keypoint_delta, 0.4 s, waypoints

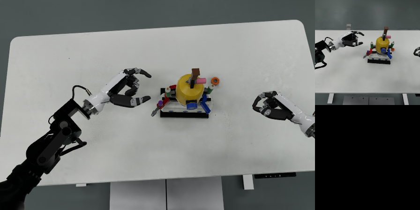R 283 799 246, -99 6 11, 12 23 97, 0, tips -41 136 183, -46 161 203, -49 122 152, -69 128 142, -89 134 133. L -28 734 286, 97 -23 -2, 3 4 100, 57, tips 37 85 198, 40 173 210, 44 111 155, 66 115 148, 87 119 142. Camera 959, 0 95 30, 100 0 0

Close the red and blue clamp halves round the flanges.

R433547517500495496499491497i500500500m500500500r500500500l500500500 L460559512513529470489517462i500500500
